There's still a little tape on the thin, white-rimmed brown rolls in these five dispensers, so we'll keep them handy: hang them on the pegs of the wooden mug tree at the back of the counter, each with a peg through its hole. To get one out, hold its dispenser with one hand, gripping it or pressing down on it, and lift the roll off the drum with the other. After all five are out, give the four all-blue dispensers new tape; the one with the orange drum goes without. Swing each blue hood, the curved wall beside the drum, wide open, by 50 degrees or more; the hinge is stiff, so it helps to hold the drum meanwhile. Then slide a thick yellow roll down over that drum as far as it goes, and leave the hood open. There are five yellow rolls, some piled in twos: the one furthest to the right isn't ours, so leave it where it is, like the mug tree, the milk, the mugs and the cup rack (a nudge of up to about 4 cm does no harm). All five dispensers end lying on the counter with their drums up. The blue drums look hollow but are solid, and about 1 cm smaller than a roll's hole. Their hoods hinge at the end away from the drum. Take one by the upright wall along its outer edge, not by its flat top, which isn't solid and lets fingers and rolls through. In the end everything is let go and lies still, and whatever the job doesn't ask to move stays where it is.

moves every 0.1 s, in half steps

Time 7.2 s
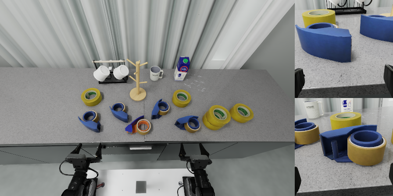C555 R573676301503513599600503497100 L430681294502527596600502498100

R502500504494500498500 L520492507494512502500
R502498508488502499500 L541484514490522504500
R505494514480502497500 L561470523486532507500
R505486516478502495500 L573446531488538507500
R505484512486502495500 L555444526496526502500
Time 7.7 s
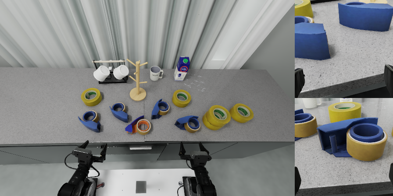C555 R574678302503523597600502496100 L438682296516539591598505481100

R507486514486502495500 L557446527498526502500
R507486518484504495500 L567450531494528502500
R507486516486504497500 L565450531496528502500
R509484518486504495500 L570448533496526502460
R509486518484504495500 L576448533496528502460
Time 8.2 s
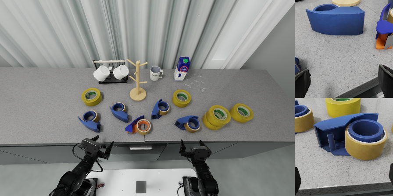C555 R574677304505534594600500495100 L449677300531548582592506462085

R509486520484502493500 L576450533496528502460
R511486520482502493500 L580450532496526502460
R511488520482502493500 L584452532496526502460
R511488520482502493500 L585454530494526500466
R511488520484502495500 L587456528494526500482
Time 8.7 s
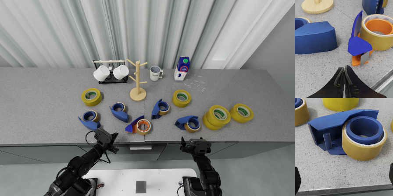C555 R575676308507547588600496495100 L465672307544557570582506443001

R511488520484502495500 L589458526494528502500
R511488520482502495500 L591460526494528502500
R509490514488502497500 L565462515498520498500
R509490514488502497500 L565460513498520498500
R511490516486502497500 L575458513498522498500
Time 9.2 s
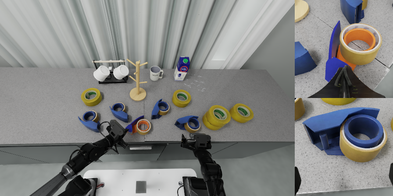C555 R576675311508557582600494495100 L479669312551563559572506431000

R513490517484502495500 L589454516496526498500
R511490512490502494500 L566458509498518496500
R511492512488502495500 L566456507498518496500
R511492514486502495500 L574454507498522496500
R511490516484500495500 L587450510498526496500
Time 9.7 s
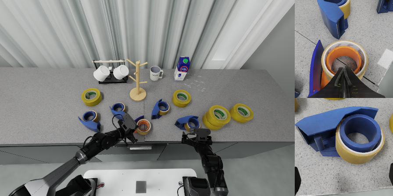C555 R578675314510564577599491495100 L492668317556566550563505423000

R508490510488500497500 L566452503500520494500
R510490510488500497500 L566448501500520492500
R511490512486500497500 L574444503498524492500
R511490514484500497500 L588440504498528492500
R508492508488500497500 L566442495500522490500
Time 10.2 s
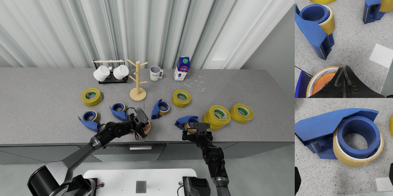C555 R579674317510571569599489496100 L507666322561569539551504414000

R510492506486502497500 L566440493500522490500
R512492507484502497500 L574434495499524488500
R515490511482502495500 L588428496499528488500
R517490511482500495500 L592424494499532486500
R516490509482500493500 L592422490499534486500
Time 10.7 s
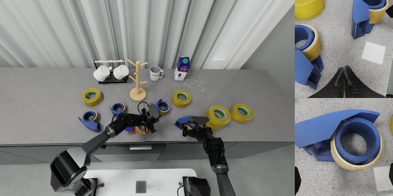C555 R580675321511578561599489497100 L520665327565570529539502408000

R516490505482500493500 L585418486501532486500
R516490505480500495500 L585414482501534484500
R516490505480500495500 L585408480503534482500
R516488503482500495500 L575406477503532480500
R518488501480500493500 L577402472503534478500
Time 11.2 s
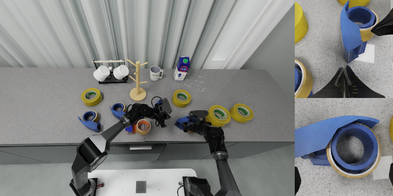C555 R582674325511585551599487499100 L539665333571569515520501402000

R520488501478500493500 L581398470505536476500
R518488495482502493500 L560396465505530478500
R518488493484502495500 L554394459505530476500
R518486493484502495500 L552388458507530474500
R514486489488500495500 L536386454507524476500
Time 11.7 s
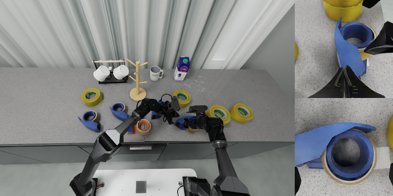C555 R584674329513590542599486500100 L552667337575566505506502400000

R511486481492500494500 L518386451505518478500
R511490481494500496500 L506402456503512482500
R509492486496500496500 L504416466501510484500
R510494490 L505424470501508486500
R510492490 L505426472501508486500
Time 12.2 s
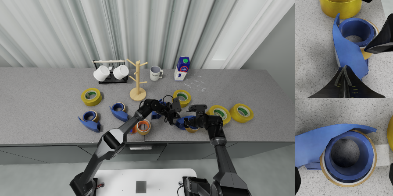C555 R584675329513591539599485501100 L554673337574567503504500400000

R508490492 L505418474503506486500
R508488494 L505410476505506484500
R508486492 L505398474505506484500
R508484492 L505394474505506482500
R508484492 L503394472505506482500
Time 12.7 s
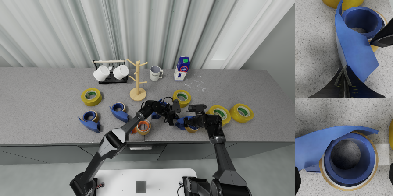C555 R584676330513591539599486501100 L555678339572569502504499400000

R508484492 L503396470505506484500
R508484492 L503396472505506484500
R508484492 L503400474503506484500
R508484490 L505400474505506484500
R508482490 L505392472505506482500
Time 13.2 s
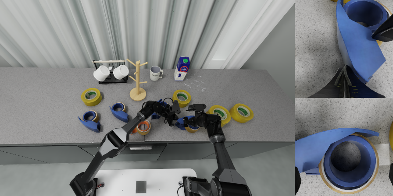C555 R584677331513591538599486501100 L555682339571571502504498400000

R507482488 L503382472505506482500
R507482488 L505378470505506480500
R507480488 L503378470505506480500
R505482488 L503378468505506480500
R503486486 L503378468505506480500
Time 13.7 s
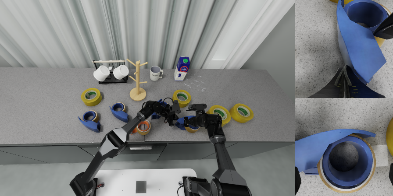C555 R585676331514591539599484501100 L555682339571570502504499400000

R504492490 L503388470505506482500
R502498494 L501410474505504486500
L499438482504504492500
L500468490
L500492494
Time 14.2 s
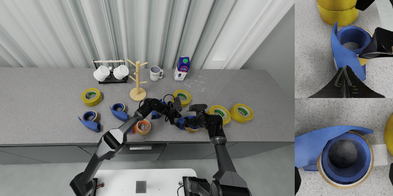C555 R585675330514591539599484501100 L555668336576564502502501400000

hold
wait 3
R502512502
R502524506
R502534508 L518516505500496500500
R501540512 L537534510
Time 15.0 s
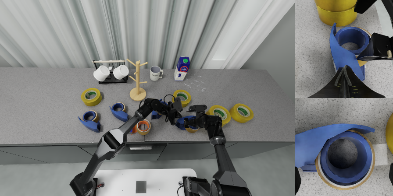C555 R585677330514591539599484501100 L557668336577564502502500400000

R503542516 L533544511
R503544516 L519554511
R507534514 L505552514504496504500
R510524510 L501548514
R512516507 L502530510
